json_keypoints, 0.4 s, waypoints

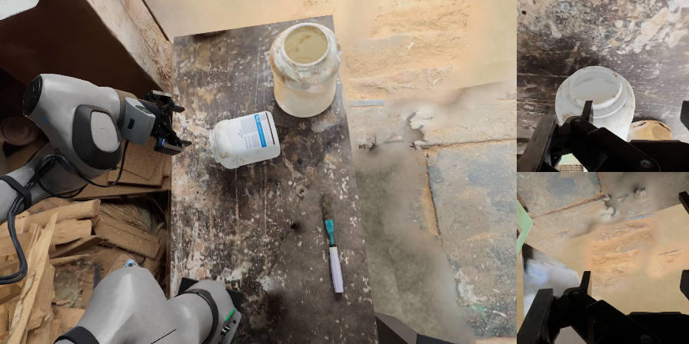R 349 -361 408, 47 -1 -88, 1 100 0, 88. L 431 436 153, 27 -34 -90, 89 44 10, 88. Camera 199 99 855, 21 18 -96, 23 -97 -13
{"right": {"points": [293.2, -360.2, 514.1, 348.7, -415.0, 408.2, 349.8, -307.0, 407.9]}, "left": {"points": [398.8, 477.4, 261.3, 479.7, 459.8, 159.1, 383.2, 412.6, 147.9]}}

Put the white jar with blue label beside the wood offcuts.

{"left": {"points": [413.9, 443.6, 180.9, 494.5, 426.2, 78.3, 397.9, 379.2, 67.3]}}
